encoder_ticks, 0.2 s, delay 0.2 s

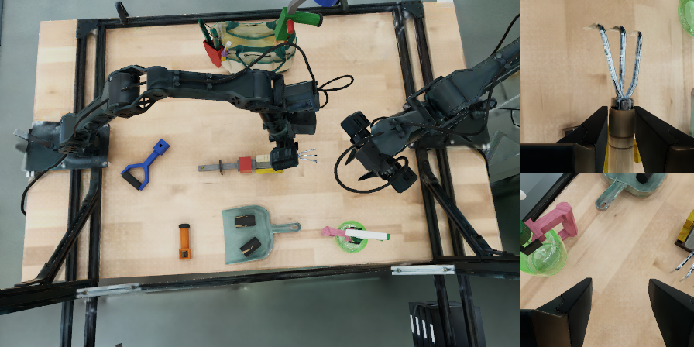R joints 29 63 50 -43 -3 -5, -143 -208 173, -31 48 -82, 83 56 1, 40. L joints 1 134 116 -51 26 -6, -80 -76 93, -44 -31 -84, -89 6 45, 16. Camera -319 11 986, 22 -1 -98, -6 -100 -1
2377,2760,2619,1562,2017,1996,40,2059,3575,3369,1463,2346,1983,16

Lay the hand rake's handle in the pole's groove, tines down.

2377,2760,2619,1562,2017,1996,41,2068,3657,3465,1407,2363,1960,0
